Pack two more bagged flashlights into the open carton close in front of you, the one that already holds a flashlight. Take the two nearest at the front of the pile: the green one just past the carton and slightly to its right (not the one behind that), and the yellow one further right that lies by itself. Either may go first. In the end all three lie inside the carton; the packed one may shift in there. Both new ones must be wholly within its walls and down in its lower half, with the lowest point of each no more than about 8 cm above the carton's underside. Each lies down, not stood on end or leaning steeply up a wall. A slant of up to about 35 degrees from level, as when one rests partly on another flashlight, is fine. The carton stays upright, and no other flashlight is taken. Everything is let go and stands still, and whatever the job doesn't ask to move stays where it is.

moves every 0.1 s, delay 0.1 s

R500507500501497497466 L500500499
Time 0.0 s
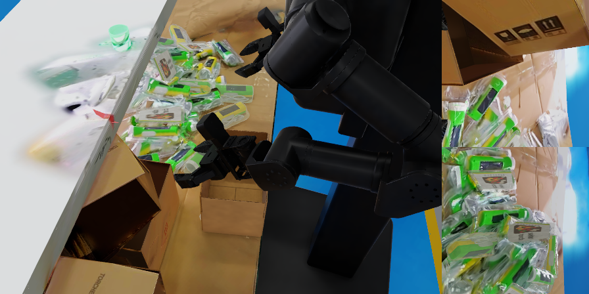C550 R512708516421559516520500598095e639634487 L474707411428558538547501588095e594636355

R501514501501494493466 L500500497
R500521503502490490470e493512545 L501500494e492493480
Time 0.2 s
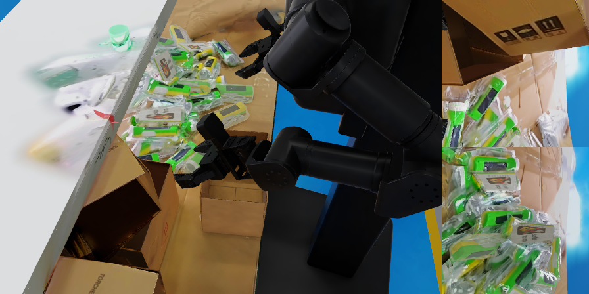C550 R512711515423562514517499599085e639635489 L474707411428558538547501588095e594635354

R498524504503487488483e488514554 L502500491e489491473
R498527505504485487495 L503502489
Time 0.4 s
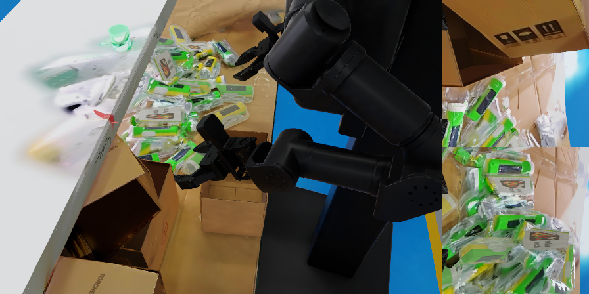C550 R513718516429570508507496600061e636638499 L474707409428558538547500588095e592634350

R496526504503486488500 L503502487
R497526504503486488500 L503501486e494488482
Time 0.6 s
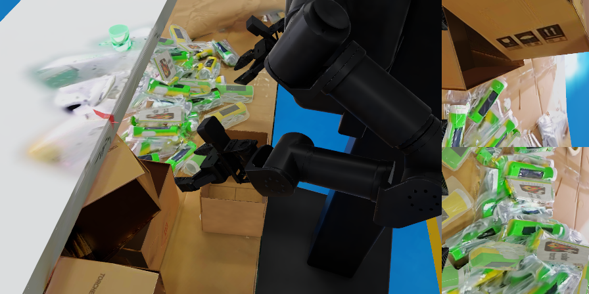C550 R514722516434575504500495600061e633641506 L475707408428558538547500588095e591632348

R497526504503486488500 L503501485e492486478
R496526505503486488500 L503502484
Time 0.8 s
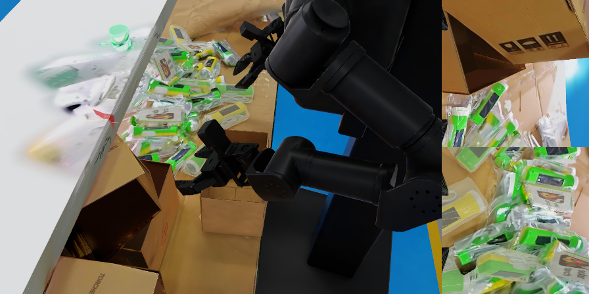C550 R514728516441581498489494599060e628644514 L475707405428558539547500588095e591630345

R496527505503487488500 L503502484
R496527506504487488500 L503501485
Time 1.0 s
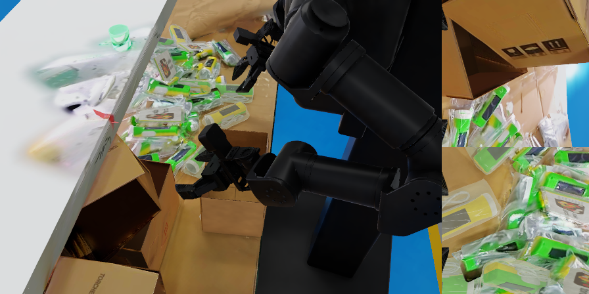C550 R515735517452587494477494597060e620647523 L476707402428558538547500588095e590628342

R497526505503486487500 L503501486e497489489
R495514505502491493500 L502501491e494491488
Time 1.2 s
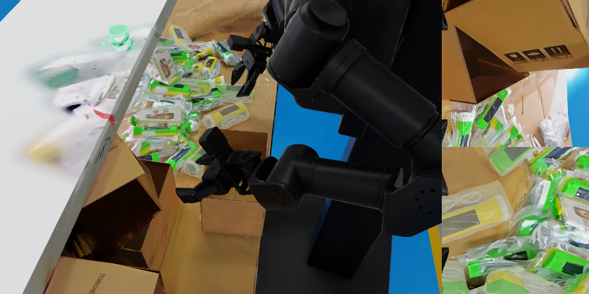C550 R515740517459591492470495595060e615648527 L476707400428558539547500588095e590626341

R494512507503493495500 L501501493
R499516502502492492500 L501500494
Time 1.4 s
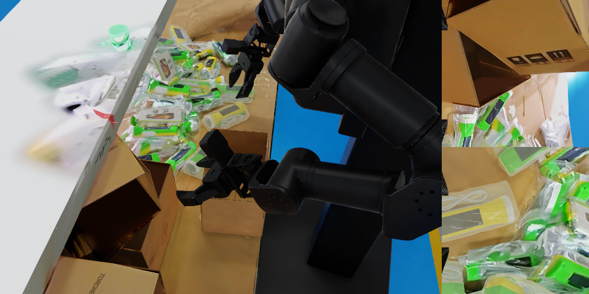C550 R515744518465593490463496593060e608650532 L476707398428558538547500588095e589624339

R499516503502492492500 L501501493
R495509504502495496500 L501501496
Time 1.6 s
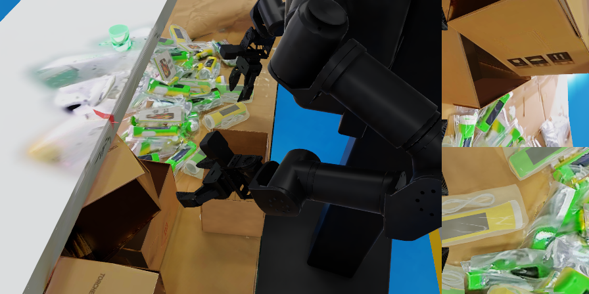C550 R515747518471595489458497591060e604650535 L477707397428558538547501588095e589624339

R498508503501496497500 L500500497
R499508502501496496500
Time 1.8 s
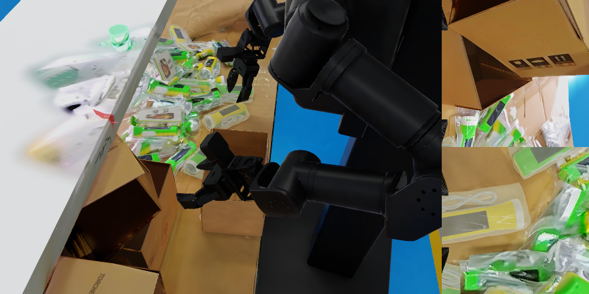C550 R515748518473596490456498590060e601651536 L477707397428558538547501588095e589624339

R499508503501496496500 L500500499e496497494
R498507502501496497500 L500500499e496497494
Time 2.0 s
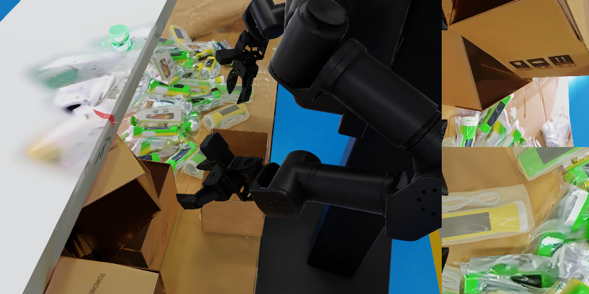C550 R515750518477597489453499588060e599651537 L477707396428558538547501588095e589623338

R499507503501497497500
R499507502501497497500 L501500499
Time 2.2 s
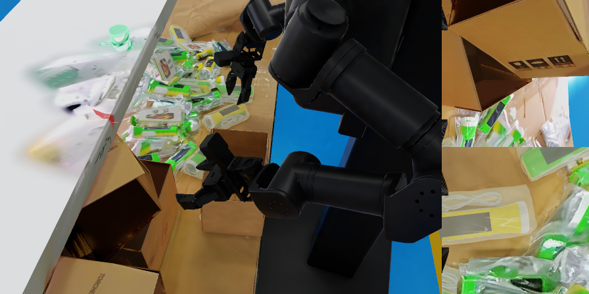C550 R515752519480597489451500587060e596651538 L477707396428558538548501588095e588623337

R499505502501497497500
R499503502
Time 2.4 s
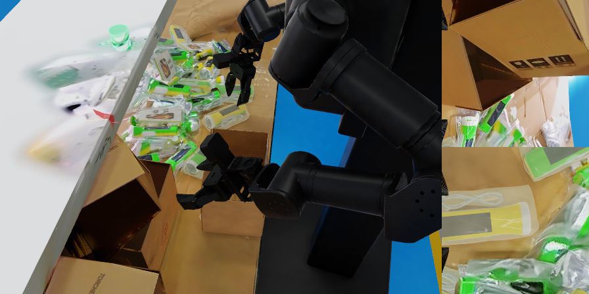C550 R515753519481598489449500586060e594651538 L477707396428558538548501588095e589623337

R499501502
hold
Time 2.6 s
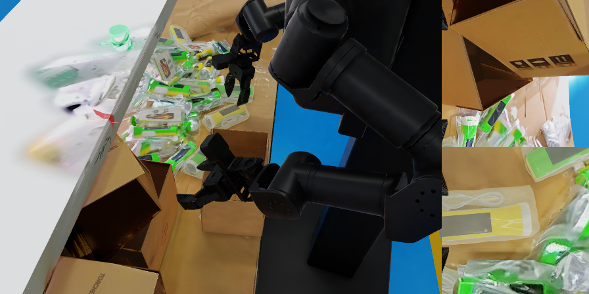C550 R515753519482598489448500586060e593651539 L477707396428558538548501588095e589623337

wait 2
R500503500
R499506500
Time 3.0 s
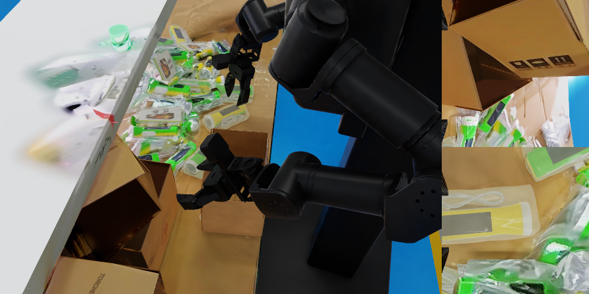C550 R515754519483598489448500586060e593651539 L477707396428558538548501588095e589623337

R498507500500499500500
R498507499
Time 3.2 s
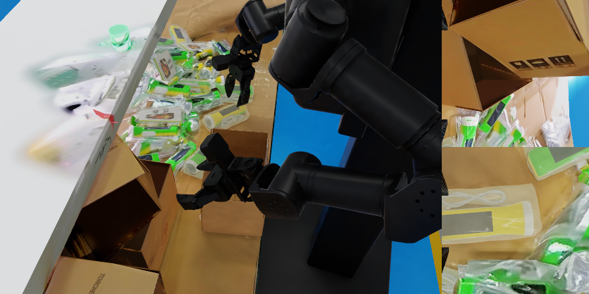C550 R515755519483598489448500586060e593652539 L477707396428558538548501588095e588623337

R498507499500498500500
R498507499
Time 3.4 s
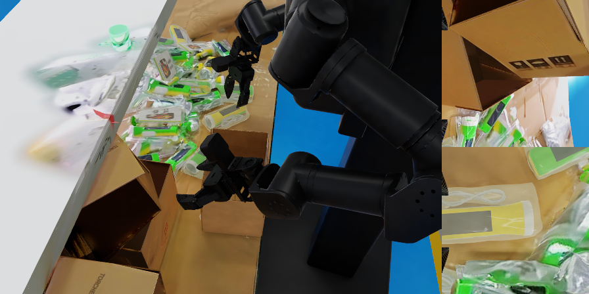C550 R514757519483598489447500585060e592652539 L477707396428558538547501588095e588623337

R498507500
R498507500500499500500
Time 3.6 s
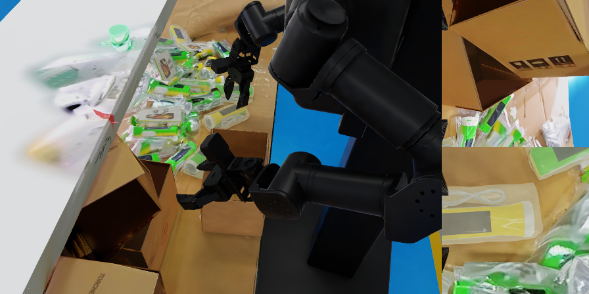C550 R514758519483598489446500584060e591652538 L477707396428558538547501588095e588623337

R498508499
R498506499
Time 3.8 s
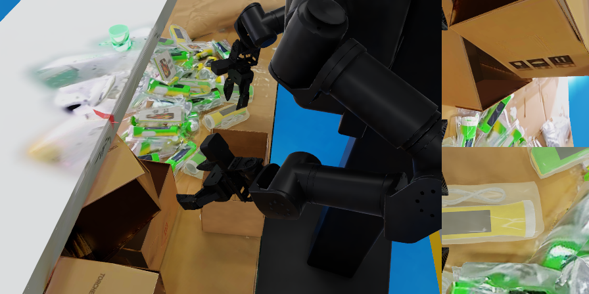C550 R514759520483598489446500584060e591652538 L477707396428558538547501588095e588623337

R498506498499499501500
R497506499
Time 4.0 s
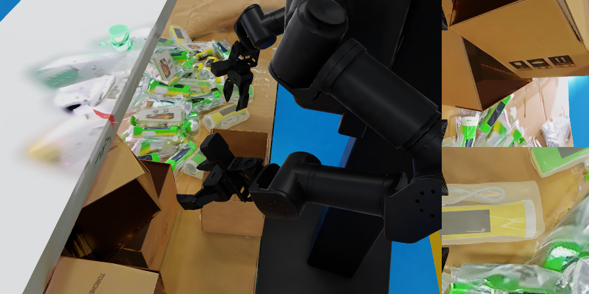C550 R514761519483598489445500584060e590653538 L477707396428558538547501588095e588623337

R499507500500499500500
R498507499
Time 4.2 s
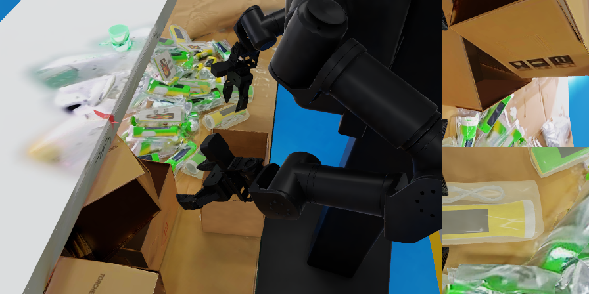C550 R513762520482598489445500583060e590653538 L477707396428558538547501588095e588623337

R498507498500498500500
R498507499
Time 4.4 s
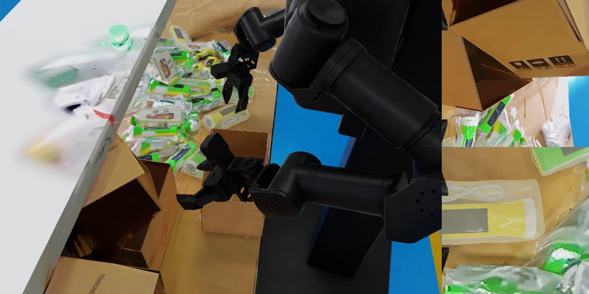C550 R513763519483598489444500583060e590653537 L477707396428558538547501588095e588623337

R498507499
R498508499500499500500
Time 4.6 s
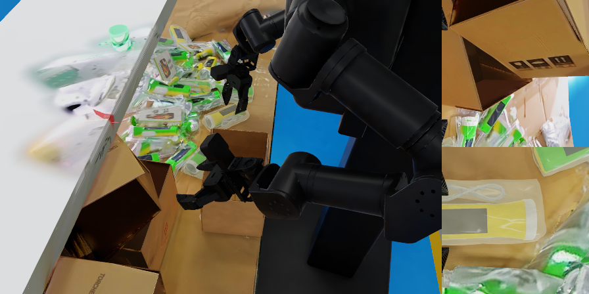C550 R513765519483598489443500582060e589654537 L477707396428558538547501588095e588623337

R498508499
R498506499
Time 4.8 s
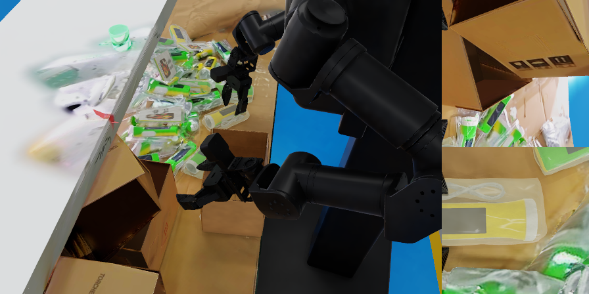C550 R513766519483598489443500582060e588654537 L477707396428558538547501588095e588623337

R498502499
R498500498
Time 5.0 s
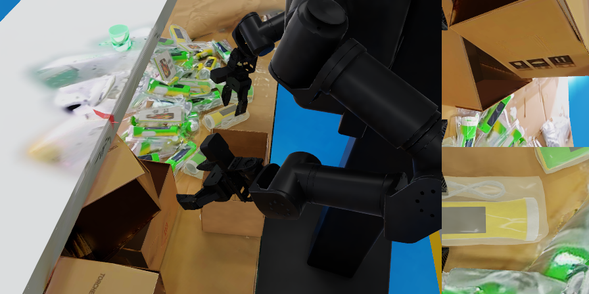C550 R513767519483598489443500582060e588654536 L477707396428558538547501588095e588623337

hold
hold
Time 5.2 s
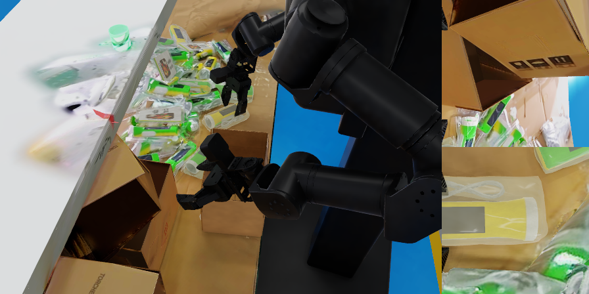C550 R512767519483598489443500582060e588655536 L477707396428558538547501588095e588623337

hold
hold
R500500500500499500460
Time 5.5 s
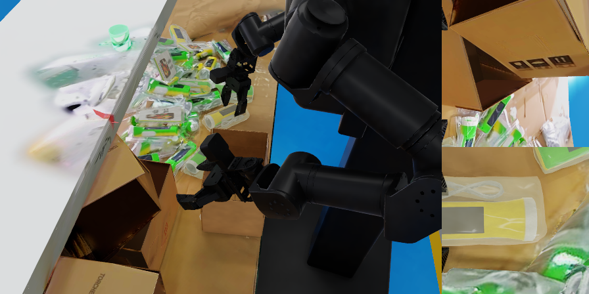C550 R512767519483598488443500582060e587655536 L477707396428558538547501588095e588623337

R500500500500499500460
R500500501500500500460
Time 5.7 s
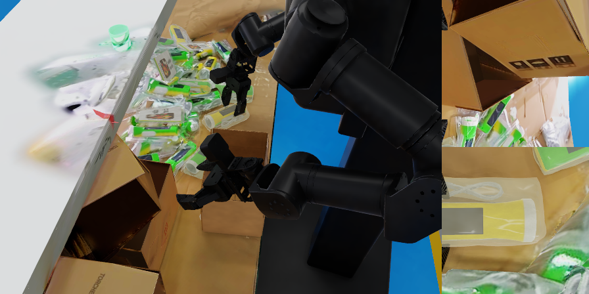C550 R512767519483598488442500581041e587655536 L477707396428558538547501588095e588623337

R500500501500500500460
R500500501500500500461
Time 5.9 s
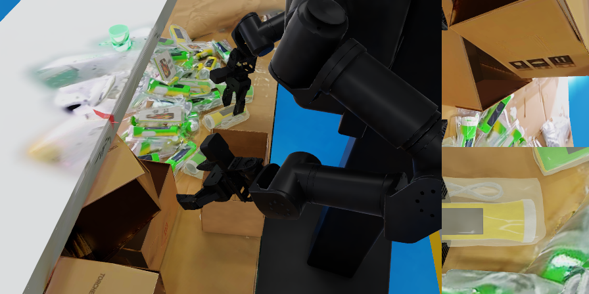C550 R512767519483598488442500581040e587655536 L477707396428558538547501588095e588623337

R500500501500500500461
R500489501
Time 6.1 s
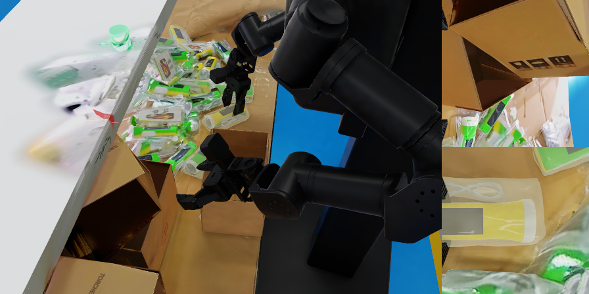C550 R512767519483598488442500581040e587654537 L477707396428558538547501588095e588623337

R500477501
R500462493500498501490
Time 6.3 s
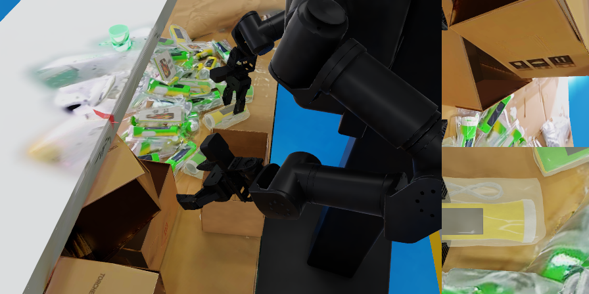C550 R512765519484598488442500582040e588654537 L477707396428558538547501588095e588623337

R501454486500496501490
R502453474499494500490
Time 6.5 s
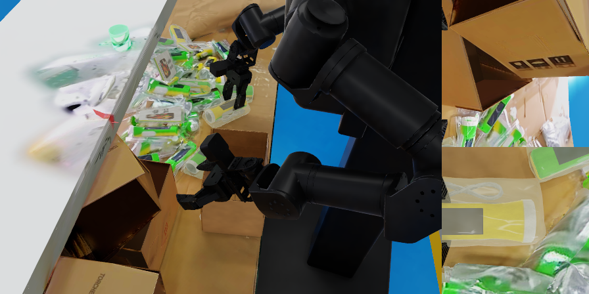C550 R513757518484598488441500581040e589652540 L477707396428558538547501588095e588623337

R503456469500492500490
R502457464500491501490
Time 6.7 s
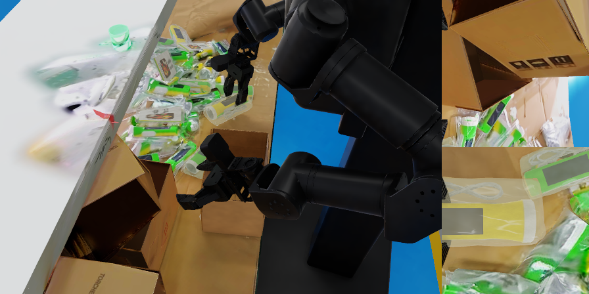C550 R514748513485598488438500578040e590650541 L477707396428558538547501588095e588623337

R501457464499491502490
R501457465499491502490
